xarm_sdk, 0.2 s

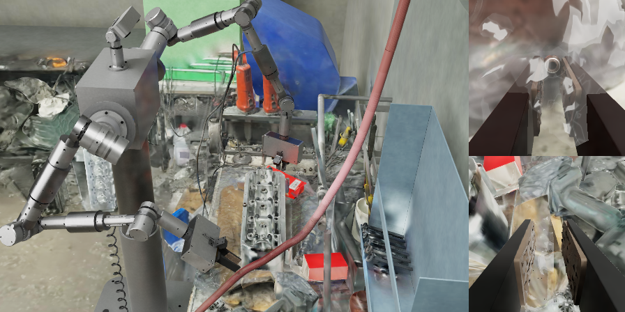R 372 -437 157, 78 2 -62, 0 -100 -2, 19. L 486 201 17, -4 -8 -100, -89 45 0, 12. Camera 487 -1560 1301, -9 82 -56, 99 10 0
right.set_servo_cartesian([371.5, -437.4, 156.6, -177.9, -51.6, -1.5])
right.set_gripper_position(208)
left.set_servo_cartesian([486.0, 200.8, 17.2, -179.7, -5.1, -116.6])
left.set_gripper_position(125)

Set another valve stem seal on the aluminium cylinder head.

right.set_servo_cartesian([371.4, -437.5, 156.4, -177.9, -51.6, -1.5])
right.set_gripper_position(212)
left.set_servo_cartesian([485.8, 200.9, 17.3, -179.7, -5.1, -116.7])
left.set_gripper_position(50)
